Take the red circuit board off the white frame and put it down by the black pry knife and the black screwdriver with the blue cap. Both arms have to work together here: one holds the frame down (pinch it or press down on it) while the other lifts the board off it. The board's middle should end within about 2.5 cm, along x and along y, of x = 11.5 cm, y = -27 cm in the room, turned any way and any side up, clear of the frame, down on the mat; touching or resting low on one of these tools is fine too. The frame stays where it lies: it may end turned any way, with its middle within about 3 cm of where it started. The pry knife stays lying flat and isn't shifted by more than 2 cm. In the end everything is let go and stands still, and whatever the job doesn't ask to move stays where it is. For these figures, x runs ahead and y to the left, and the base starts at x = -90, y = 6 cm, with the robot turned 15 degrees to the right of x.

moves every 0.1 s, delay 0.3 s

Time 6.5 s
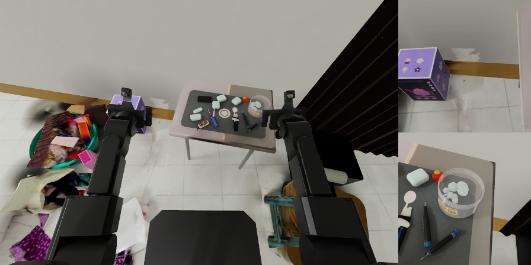C560 R579630350512552584599484496099e581608232 L438628352492551586599516499099e431608233

B521503504
B521502504
B520502504
B520502504
B520502505
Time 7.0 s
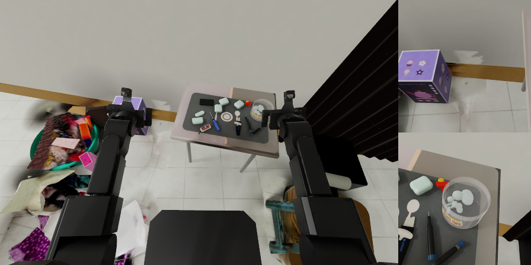C560 R579630350512552584599484496099e581608232 L438628352492551586599516499099e431608233

B520502505
B520502504
B520502505
B520502504
B520502504
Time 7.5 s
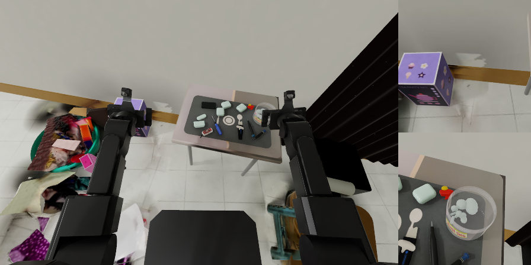C560 R579630350512552584599484496099e581608232 L438628352492551586599516499099e431608233

B520502505
B521502505
B521502504
B521503504
B520503504
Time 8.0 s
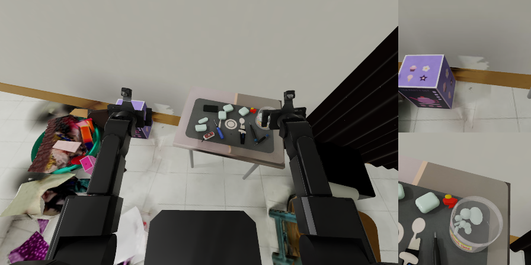C560 R579630350512552584599484496099e581608232 L438628352492551586599516499099e431608233

B520502505
B520502505
B520502504
B520502504
B520502504
